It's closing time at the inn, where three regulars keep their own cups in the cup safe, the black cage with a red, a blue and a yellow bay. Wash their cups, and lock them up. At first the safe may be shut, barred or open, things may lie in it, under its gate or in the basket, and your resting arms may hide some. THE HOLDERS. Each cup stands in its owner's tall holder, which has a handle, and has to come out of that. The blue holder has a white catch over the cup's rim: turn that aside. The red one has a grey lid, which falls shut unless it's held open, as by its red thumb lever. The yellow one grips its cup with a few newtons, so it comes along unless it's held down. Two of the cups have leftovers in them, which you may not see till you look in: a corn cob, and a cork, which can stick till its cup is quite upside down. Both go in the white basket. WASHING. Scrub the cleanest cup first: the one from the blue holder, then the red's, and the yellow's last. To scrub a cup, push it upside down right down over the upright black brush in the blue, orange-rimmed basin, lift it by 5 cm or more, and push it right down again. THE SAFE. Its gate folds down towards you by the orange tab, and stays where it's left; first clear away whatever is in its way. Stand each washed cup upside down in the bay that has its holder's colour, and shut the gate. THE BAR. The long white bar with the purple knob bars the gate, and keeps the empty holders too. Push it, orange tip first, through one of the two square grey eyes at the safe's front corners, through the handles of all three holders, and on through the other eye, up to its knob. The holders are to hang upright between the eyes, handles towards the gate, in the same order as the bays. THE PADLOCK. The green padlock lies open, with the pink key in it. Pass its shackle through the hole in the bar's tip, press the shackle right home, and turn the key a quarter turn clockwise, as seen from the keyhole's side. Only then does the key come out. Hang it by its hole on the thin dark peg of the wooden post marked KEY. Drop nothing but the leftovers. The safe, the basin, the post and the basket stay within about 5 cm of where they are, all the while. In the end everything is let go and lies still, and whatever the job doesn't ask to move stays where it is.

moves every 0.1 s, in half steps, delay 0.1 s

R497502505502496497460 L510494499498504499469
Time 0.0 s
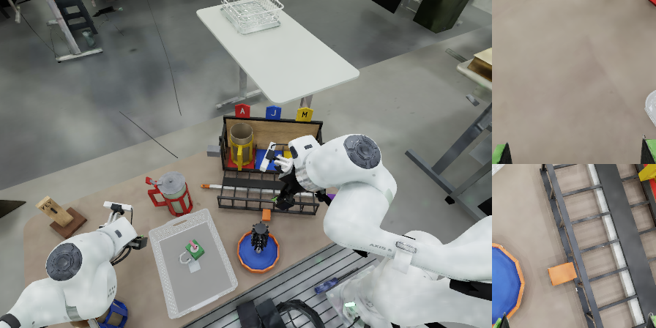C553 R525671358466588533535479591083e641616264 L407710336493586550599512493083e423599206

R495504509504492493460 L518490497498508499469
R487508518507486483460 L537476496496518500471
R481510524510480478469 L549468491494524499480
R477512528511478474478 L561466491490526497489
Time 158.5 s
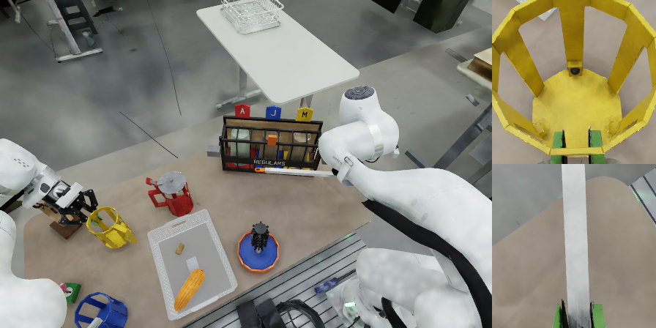C553 R596690382526597496491499400014e592608266 L381707347557579475460500408017e396628262

R571502502
R571502502
R571502502
R571502502
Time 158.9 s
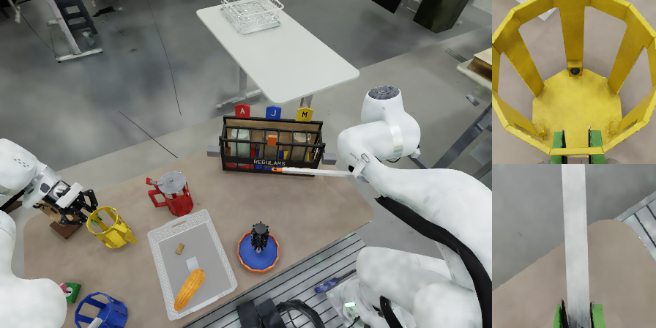C553 R609690382526597496491499400014e592608265 L381707347557579475460500408017e396628262

R570502504
R570502504
R570502504
R570502504
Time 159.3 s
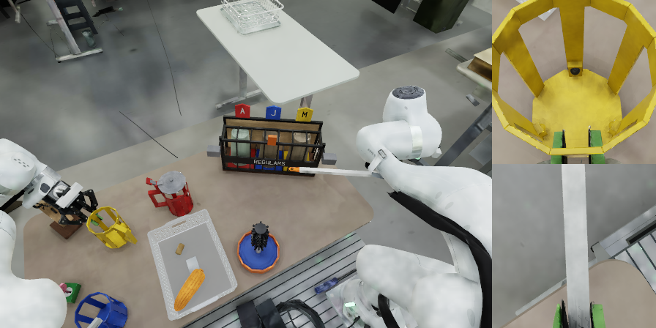C553 R626690382526597497491499400014e592608266 L381707347557579475460500408017e396628262

R570502504
R570502504
R571502505
R571502505
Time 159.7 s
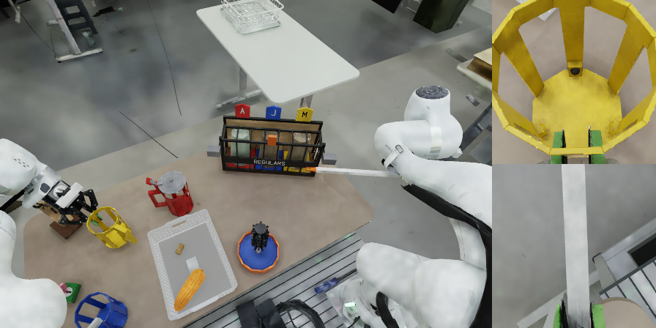C553 R638690382526597497491499400014e593606269 L381707347557579475460500408017e396628262

R571502505
R570502504
R570502504
R569502505
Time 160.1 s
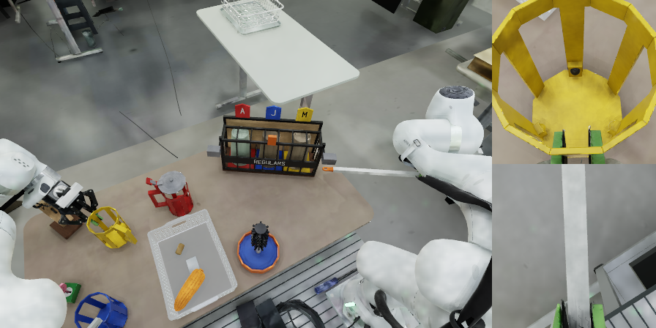C553 R653690382526597497491499400014e594604274 L381707347557579475460500408017e396628262

R565502508
R540502507
R530502513
R527500521
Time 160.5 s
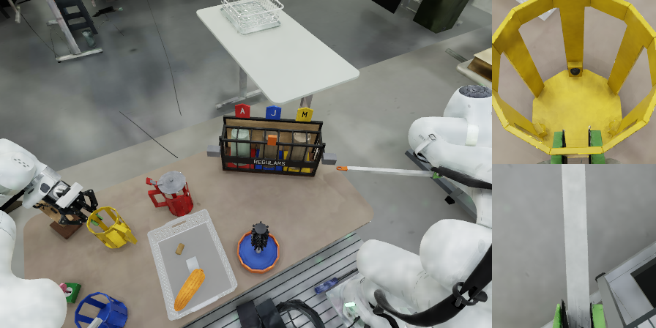C553 R664691383526597497491499400014e597603279 L381707347557579475460500408017e396628262

R530502520
R520504521
R510500519
R507500520
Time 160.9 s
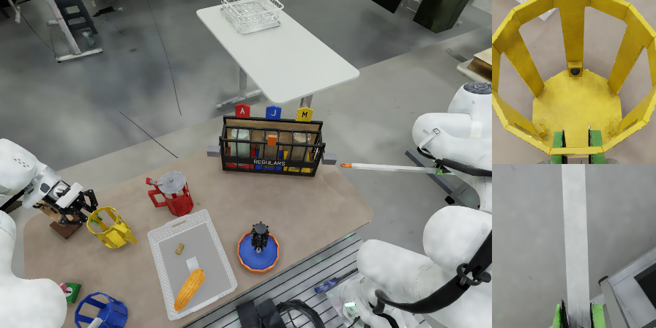C553 R669691386526597497491499400014e599601284 L381707347557579475460500408017e396628262

R508502518
R506504517
R503502511
R503502511
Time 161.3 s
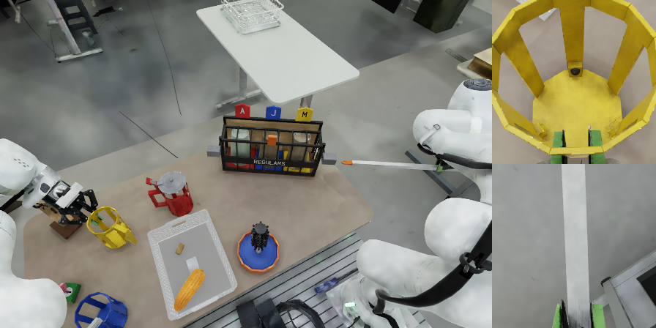C553 R670690389526597497491499400014e601601287 L381707347557579475460500408017e396628262

R504502514
R505502515
R503502511
R500502504
